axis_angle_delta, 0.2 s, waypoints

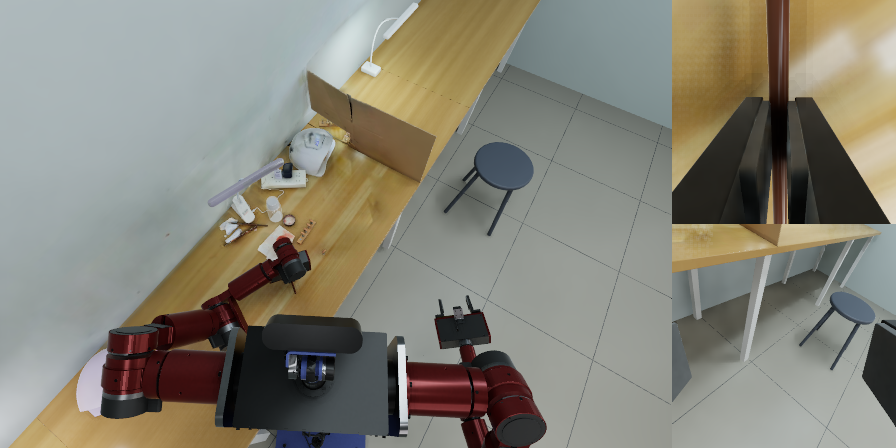R 293 -424 135, 94 2 -35, 12 -95 27, 77. L 384 133 45, 0 0 -100, 39 -92 0, 6. Camera -81 -31 1326, 48 1 -88, 5 -100 2

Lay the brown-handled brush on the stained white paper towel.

left position: 1.3 0.9 -0.1; rotation: 0.00 0.00 1.00 3.6; gripper: 0.3
